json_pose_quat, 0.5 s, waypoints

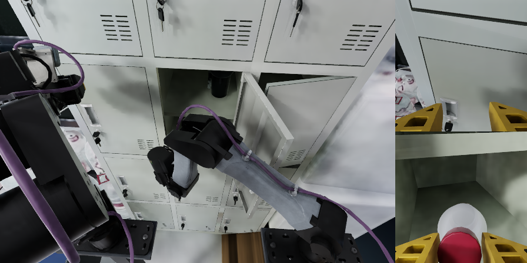R 367 90 -75, 96 -27 -7, -27 -96 -2, 32. L 308 387 201, 93 17 -32, 20 -98 8, 35. Camera -143 25 525, 68 3 -73, 6 -100 2
{"right": {"position": [0.367, 0.090, -0.075], "rotation": [0.087, 0.725, -0.105, 0.675], "gripper": 0.032}, "left": {"position": [0.308, 0.387, 0.201], "rotation": [0.027, -0.807, -0.106, -0.581], "gripper": 0.035}}

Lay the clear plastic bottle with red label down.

{"right": {"position": [0.361, 0.089, -0.132], "rotation": [0.082, 0.791, -0.085, 0.601], "gripper": 0.029}, "left": {"position": [0.308, 0.387, 0.200]}}
